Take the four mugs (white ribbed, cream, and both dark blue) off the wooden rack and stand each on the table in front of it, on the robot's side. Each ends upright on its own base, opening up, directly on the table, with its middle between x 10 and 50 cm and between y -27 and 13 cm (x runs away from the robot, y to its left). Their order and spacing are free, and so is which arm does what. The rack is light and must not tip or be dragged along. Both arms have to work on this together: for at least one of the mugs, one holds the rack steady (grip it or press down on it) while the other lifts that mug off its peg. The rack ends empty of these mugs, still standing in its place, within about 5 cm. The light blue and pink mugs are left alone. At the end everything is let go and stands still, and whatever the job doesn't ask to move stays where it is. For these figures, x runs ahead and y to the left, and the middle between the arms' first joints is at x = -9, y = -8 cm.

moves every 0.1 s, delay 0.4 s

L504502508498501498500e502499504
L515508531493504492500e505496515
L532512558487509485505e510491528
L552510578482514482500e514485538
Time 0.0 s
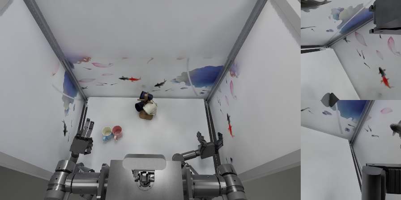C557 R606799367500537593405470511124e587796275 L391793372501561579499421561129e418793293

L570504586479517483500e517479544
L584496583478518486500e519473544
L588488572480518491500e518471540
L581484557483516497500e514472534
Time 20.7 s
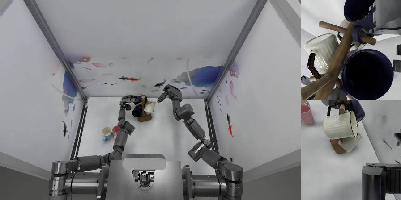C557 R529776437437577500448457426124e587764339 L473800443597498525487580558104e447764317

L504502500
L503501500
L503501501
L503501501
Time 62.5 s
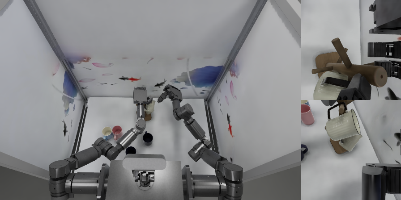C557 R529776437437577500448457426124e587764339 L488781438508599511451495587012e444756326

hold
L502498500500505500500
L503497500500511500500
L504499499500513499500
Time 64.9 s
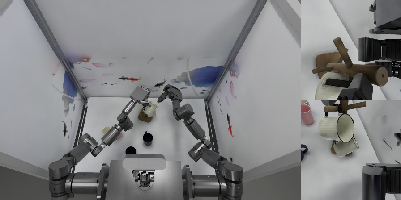C557 R529776437437577500448457426124e587764339 L494781437514599504513495599000e416765335

L500500501500508500500
L499499501501503500500
hold
hold
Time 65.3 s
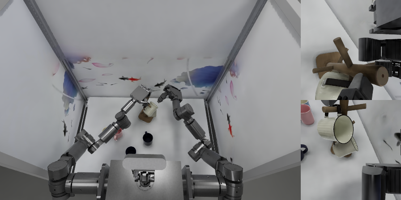C557 R529776437437577500448457426124e587764339 L495781437514599502521495598000e412762338

hold
hold
R499501501e500500500
R497502504501498501500e502501500
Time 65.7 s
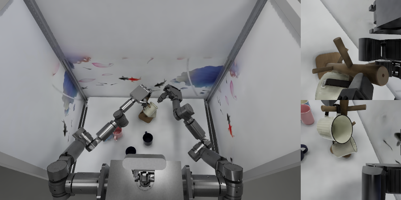C557 R529776437437577500448457426124e587764339 L495781437514599502526494596000e409759340

R494504507503495503500e505503499
R491507509505494504500e508505498
R490510509505492504500e509505498
R488512508505490505500e510505497
R487512506506489507500e511506497
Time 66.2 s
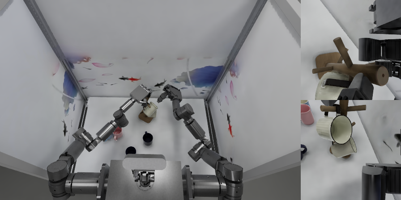C557 R527776438435576499452458423124e588764339 L495781437514599502526494596000e409760340

R487514502505488507500e512507496
R488515498504488507500e512506496
R489515494504488508500e512506496
R491515491503488508500e512506496
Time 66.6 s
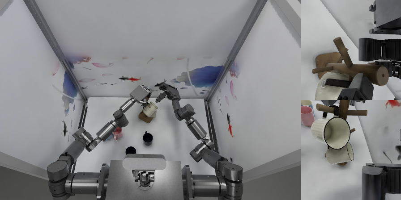C557 R522781442429570496466461414124e592766338 L495781437514599502526494596000e409760340

R494513489502489508500e511505496
R495510488502490508500e510504496
R497509488501492506500e508504497
R499507490501494504500e506503498
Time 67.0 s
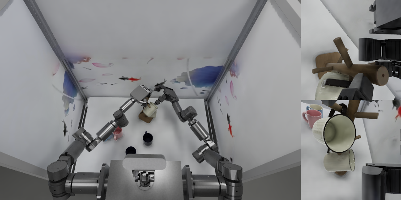C557 R517787440423562487486464408124e596769336 L495781437514599502526494596000e409760340

R500504494500496503500e504501499
R500502498e501500500
hold
hold
